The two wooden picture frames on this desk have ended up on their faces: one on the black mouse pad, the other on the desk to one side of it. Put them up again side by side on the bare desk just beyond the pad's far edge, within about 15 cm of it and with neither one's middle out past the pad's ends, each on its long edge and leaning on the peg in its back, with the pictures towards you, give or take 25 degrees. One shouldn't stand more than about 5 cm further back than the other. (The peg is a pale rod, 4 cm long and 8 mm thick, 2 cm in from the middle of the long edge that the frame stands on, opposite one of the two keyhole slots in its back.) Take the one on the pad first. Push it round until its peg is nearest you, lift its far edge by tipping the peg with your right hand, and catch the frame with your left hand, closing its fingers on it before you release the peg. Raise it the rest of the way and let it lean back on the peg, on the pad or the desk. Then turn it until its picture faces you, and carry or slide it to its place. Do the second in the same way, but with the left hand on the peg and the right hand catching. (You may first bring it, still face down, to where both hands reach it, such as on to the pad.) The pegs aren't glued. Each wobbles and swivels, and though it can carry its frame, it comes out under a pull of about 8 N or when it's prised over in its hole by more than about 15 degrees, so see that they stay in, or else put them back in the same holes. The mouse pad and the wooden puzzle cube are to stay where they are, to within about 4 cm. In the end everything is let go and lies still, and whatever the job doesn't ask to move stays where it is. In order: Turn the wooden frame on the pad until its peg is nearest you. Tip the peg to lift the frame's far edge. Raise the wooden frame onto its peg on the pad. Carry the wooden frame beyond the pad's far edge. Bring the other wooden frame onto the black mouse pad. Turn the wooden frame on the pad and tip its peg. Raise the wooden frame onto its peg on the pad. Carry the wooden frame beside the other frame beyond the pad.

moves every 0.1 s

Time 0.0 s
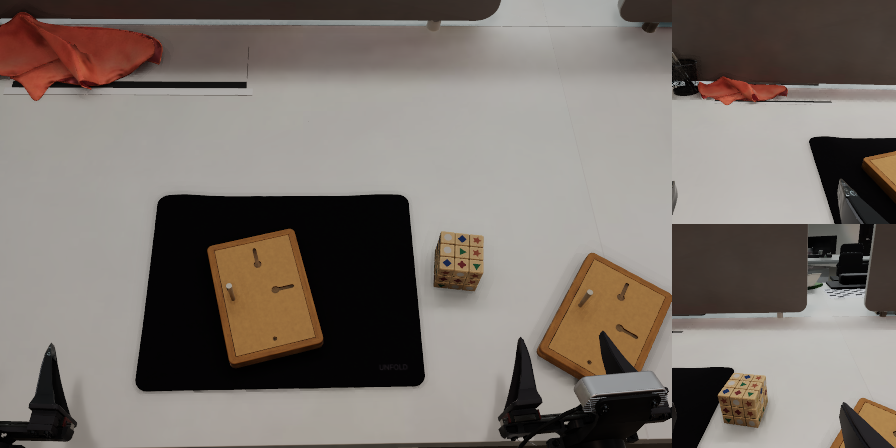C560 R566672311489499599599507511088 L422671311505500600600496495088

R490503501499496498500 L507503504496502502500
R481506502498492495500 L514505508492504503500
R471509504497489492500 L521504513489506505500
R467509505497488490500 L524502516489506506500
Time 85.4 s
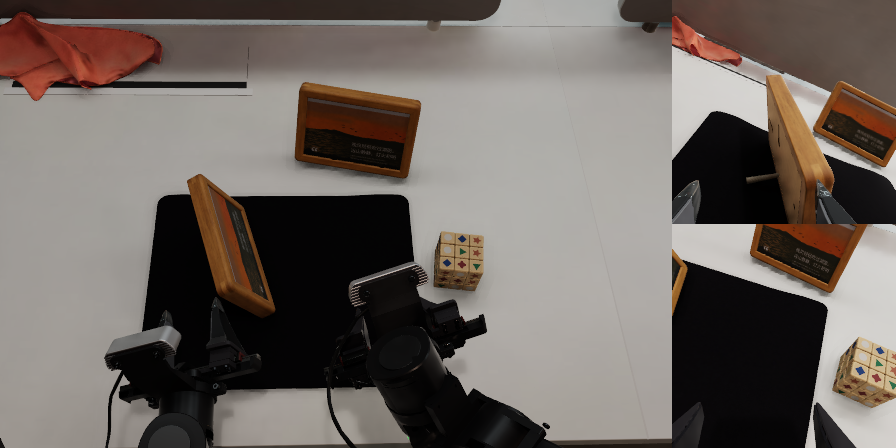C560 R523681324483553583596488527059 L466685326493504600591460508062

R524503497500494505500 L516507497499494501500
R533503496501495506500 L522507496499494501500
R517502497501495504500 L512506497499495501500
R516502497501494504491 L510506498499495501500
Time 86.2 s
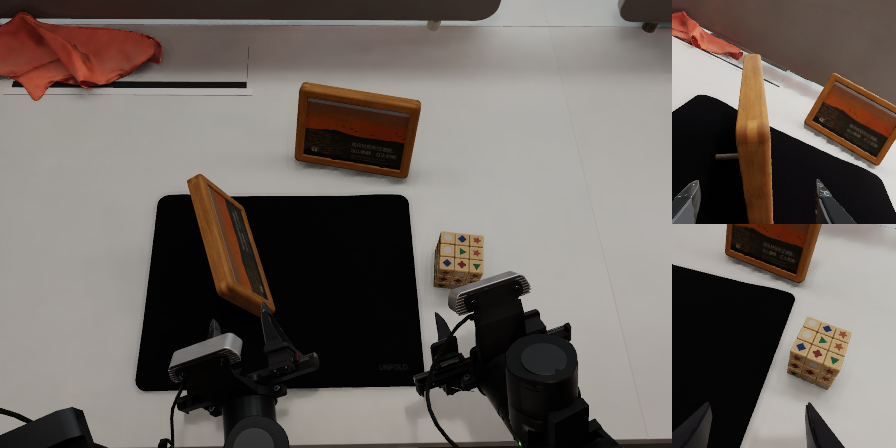C560 R543682322474548584595499530050 L480687325484504599590459516062

R505501498500495502500 L502504501499497502500
R505502498500495502500 L500503502499497502500
R506503498500496502500 L500503502499497502500
R504504498500496501500 L499503502499497502500
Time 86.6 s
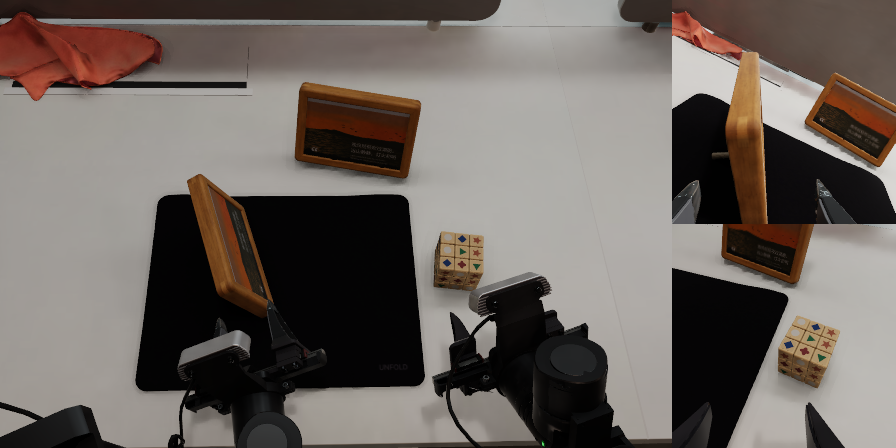C560 R547682322472547584595501531050 L481687326482505598590459518062

R502503498500496501500 L499504502
R502502498500496501500 L499504502
R503501499500496501500 L499503502
R502502499499496501500 L499503502500497501500
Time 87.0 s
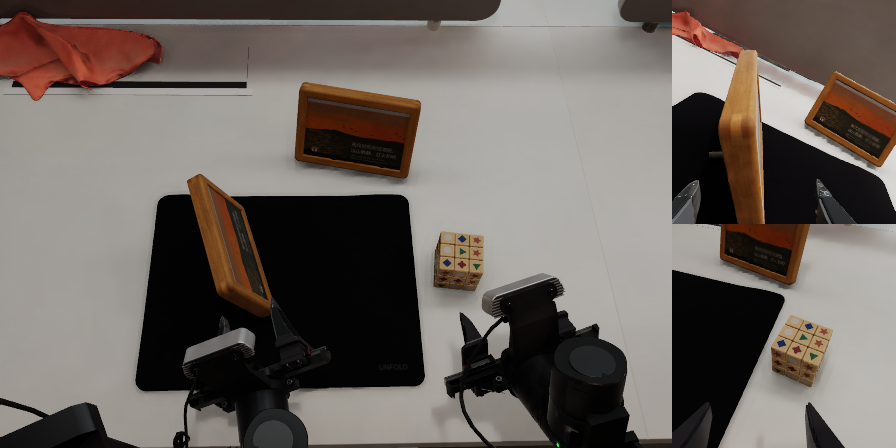C560 R550681322471546584595502532050 L482688327482505598590460519062

R499503498499496501500 L498503501
R496503498499496501500 L497502501
R495503499499497500500 L496501500
R496503499499497500500 L496501500
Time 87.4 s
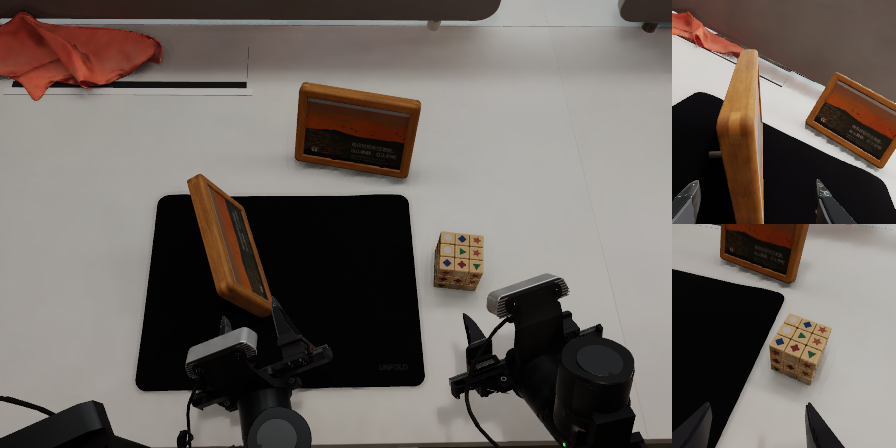C560 R550682322470546583594503533050 L482688327481505598589459519062

R496503499 L497501500
R496502499 L497502500
R497502499 L497502500
R498501499 L498501500
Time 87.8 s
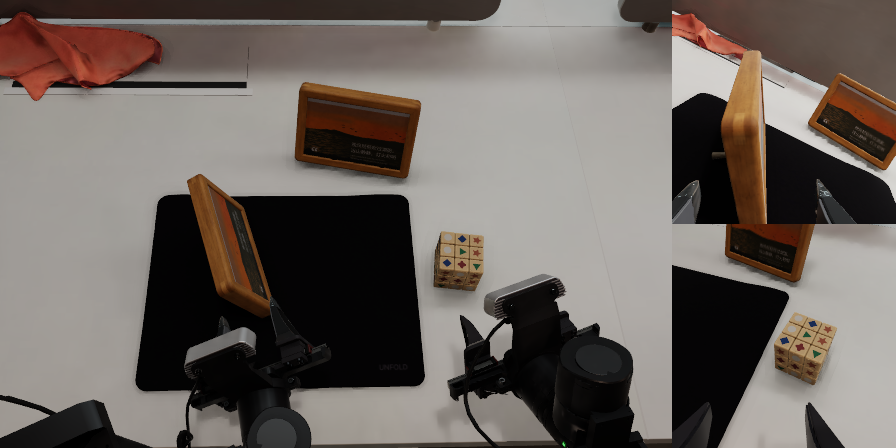C560 R550682322468547583594503535050 L481688327480504598589460521062

hold
hold
hold
L495501507500498500500
L491502515500496500500
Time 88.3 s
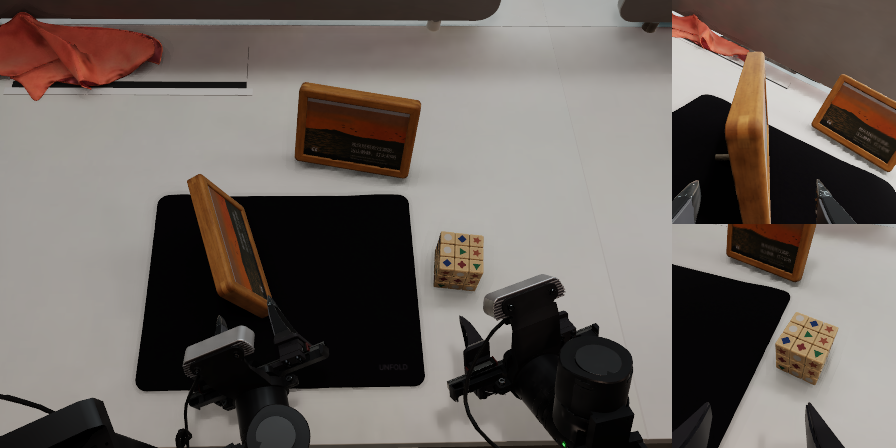C560 R550682322468547582594503535050 L480689328477505597589461523062

L489502521500495499500
L492502522500496499500
L496501515
L499501512
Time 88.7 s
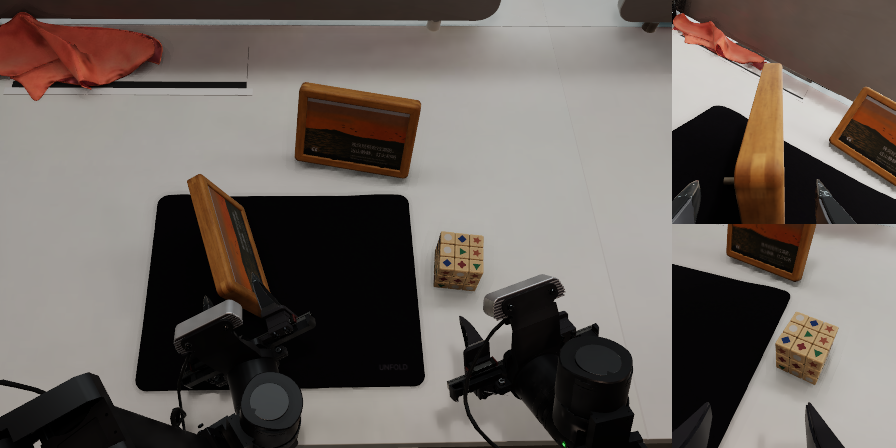C560 R550682322468547582594503535050 L476689335471505596587460528062

L500501511
L501501509500501500460
L502500505500501499460
L503499502501501499460
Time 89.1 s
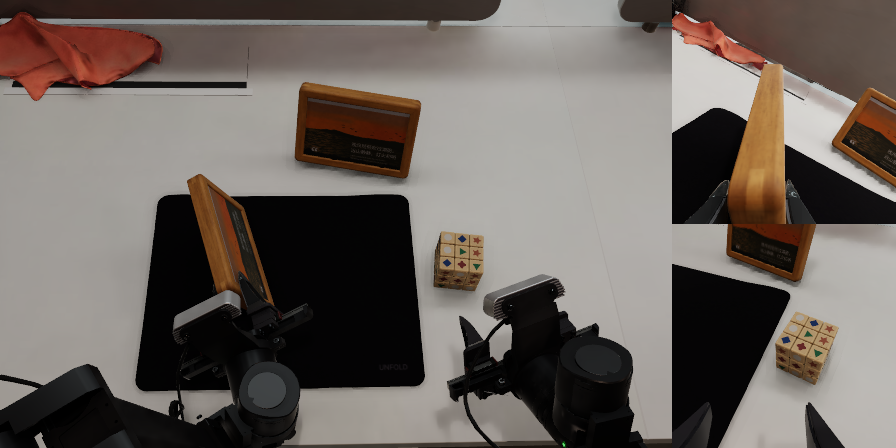C560 R550682322468547582594503535050 L475690338472505596587461528026

L502499501501501499470
L501500501500500500480
L501500501500500499480
L500496501500500500480
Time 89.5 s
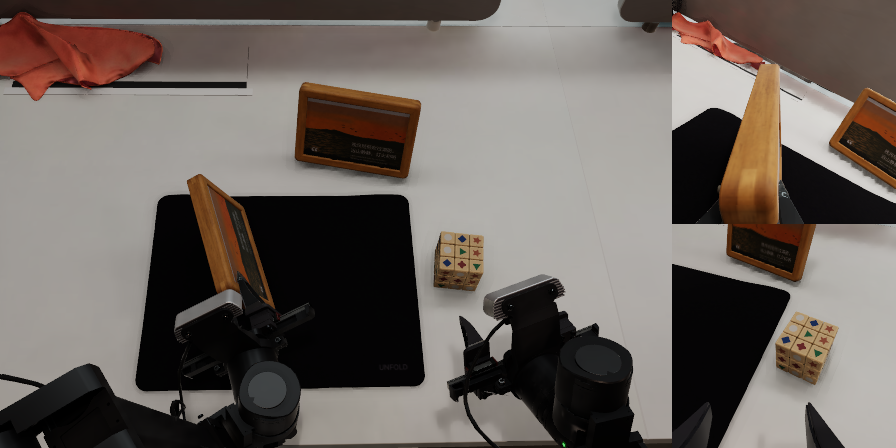C560 R550682322468547582594503535050 L476689338472505596588460528021

L500492500
L500486500
L500482500
L500485500
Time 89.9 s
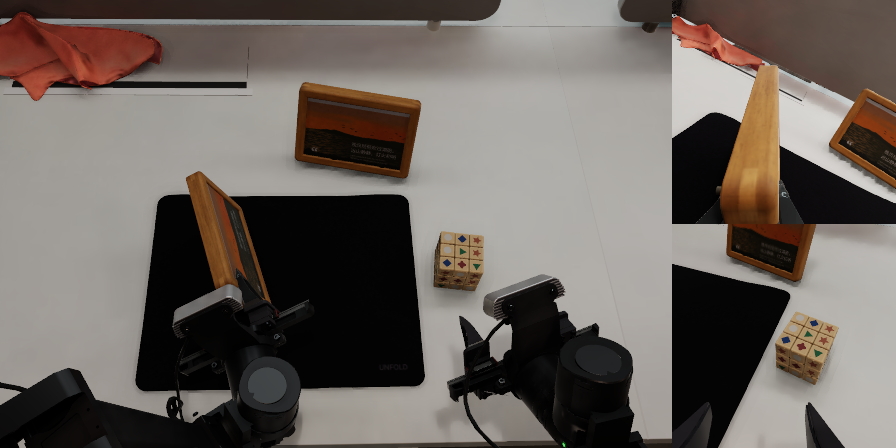C560 R550682321468547582594503535050 L475687338472506596589463528021

L501490500502500497490
L501493500502500497490
L501493501502500497490
L501493501502500497490
L501492500502500497490
L501493500502500497490
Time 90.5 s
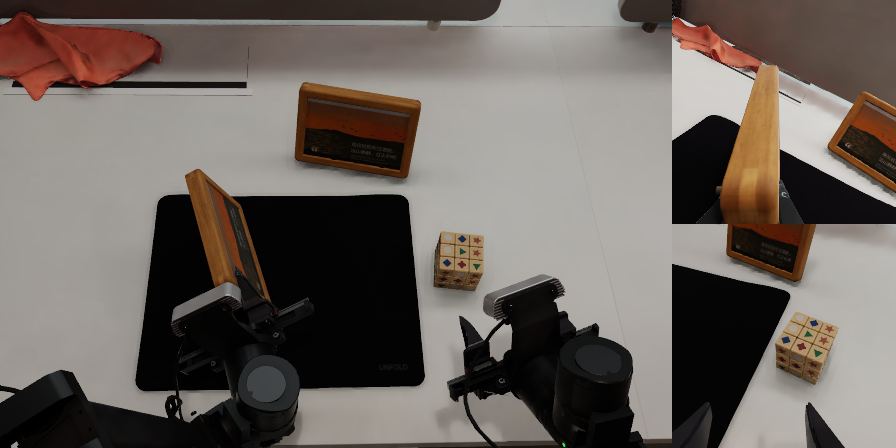C560 R550682321468547582594503535050 L475686338472505596588462528021

L501495500
L501498500
hold
hold
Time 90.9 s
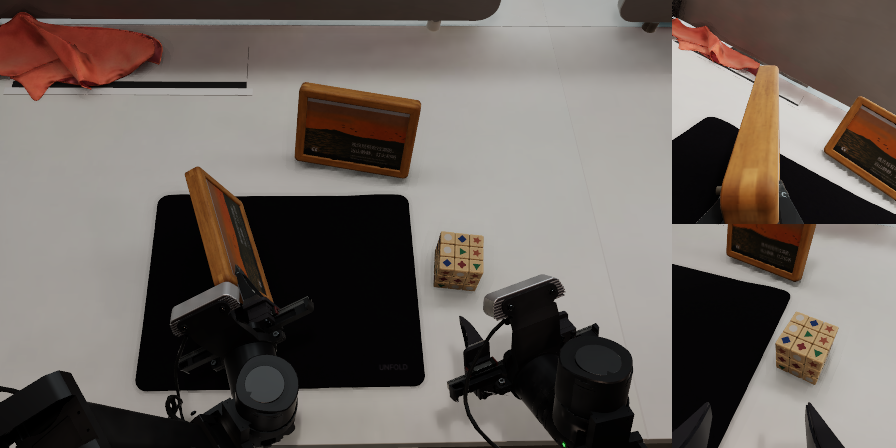C560 R550682321468547582594503535050 L476685338472505596588460527021

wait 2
L496499505500504501490
L493499509500509501490
L488498516500515501490
L486498520501519501490
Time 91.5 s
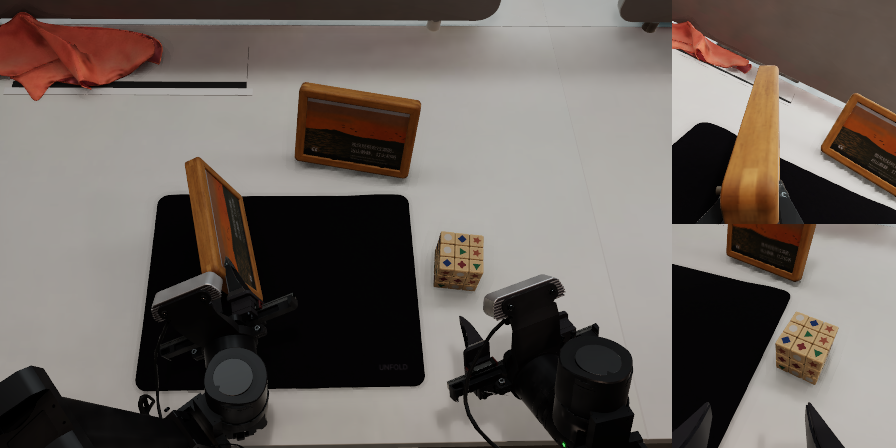C560 R550682321468547582594503535050 L471685342483505598590461517021

L488497523501522501490
L489495523502523501490
L490494523502524500490
L491494523502524500490
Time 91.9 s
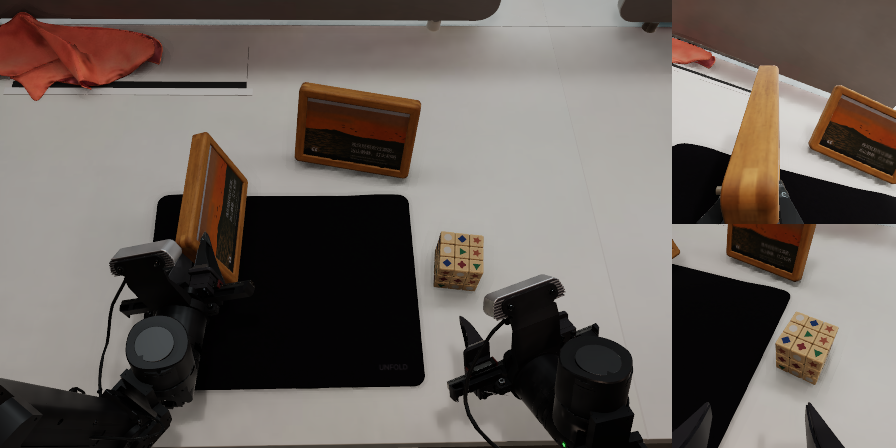C560 R550682321468547582594503535050 L464685352509506599592462494021

L492494524502524500490
L493495524502524501490
L493496524502524501490
L494497524501524501490
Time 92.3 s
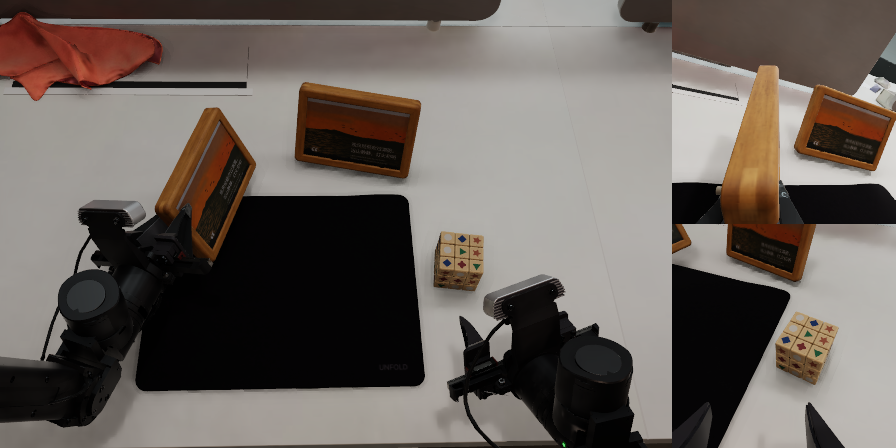C560 R550682321468547582594503535050 L459683362535505594587461470021

L494500524501525501490
L494500524501525501490
L495500524501525501490
L495499524501524501490
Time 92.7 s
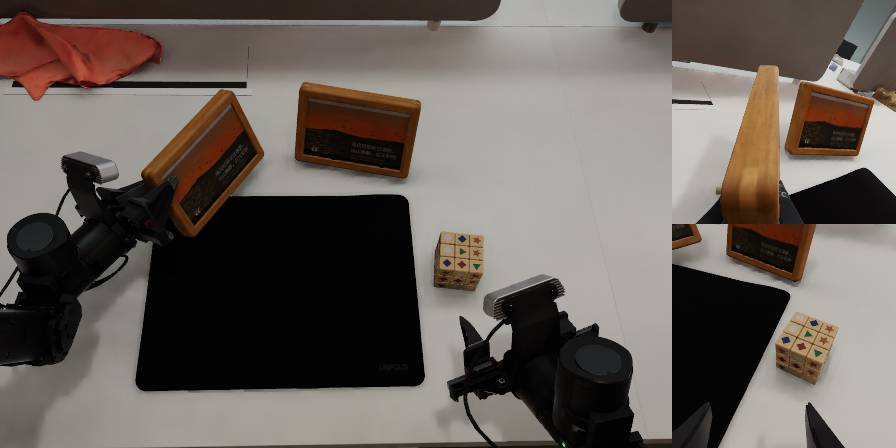C560 R550682321468547582594503535050 L455683374559505581575461447021

L496500524500524501490
L495501523500524501490
L496503523500524501490
L495505523499524501490
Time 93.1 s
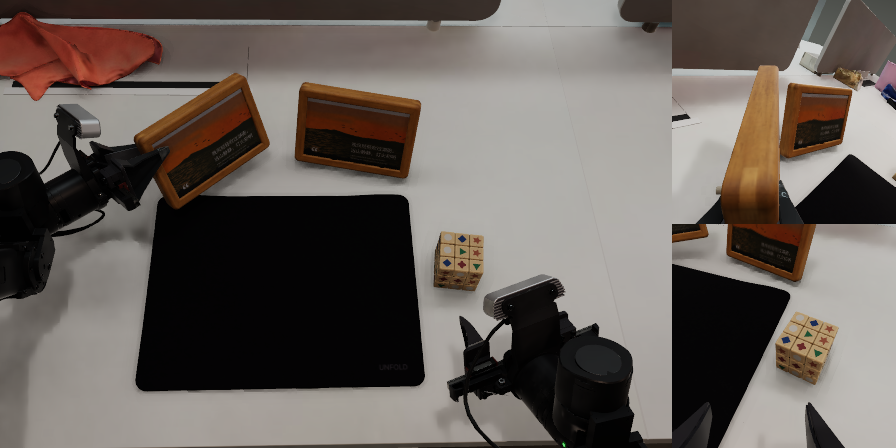C560 R550682321468547582594503535050 L452683386578504562559462429021

L496507523499524502490
L496509522498524502490
L497510519498523501490
L498510514497520500490
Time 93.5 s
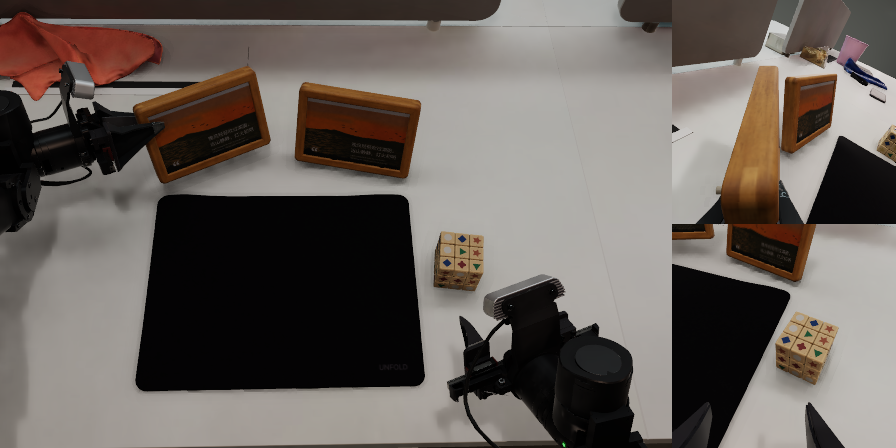C560 R550682321468547582594503535050 L450685397591505541540463416021

L499508509497517500490
L500508504497514499490
L500509500498512499490
L500509498498510498490
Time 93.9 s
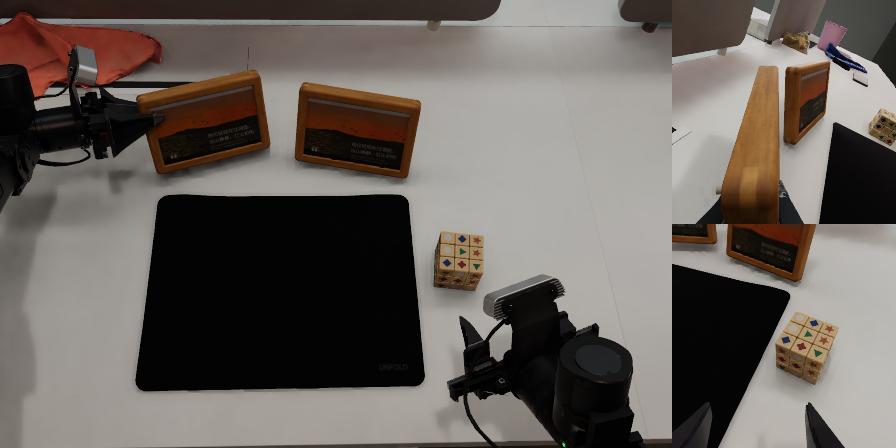C560 R550682321468547582594503535050 L449688402595507530530464412021

L500506496497509498490
L500504494498507497490
L500506491497506497490
L500508492498505497490
